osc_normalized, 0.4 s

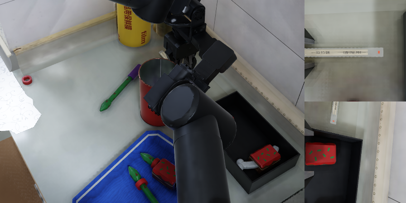R 521 40 66, 56 7 -82, 13 -99 0, 53. L 577 229 17, 0 -1 -100, -100 -1 0, 28. Camera 90 -409 829, 35 55 -76, 85 -53 0

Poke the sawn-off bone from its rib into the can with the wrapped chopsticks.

[0.000, 0.000, 0.000, 0.000, 0.000, 0.000, 0.01, 0.002, 0.003, -0.036, 0.000, 0.000, 0.000, 0.44]
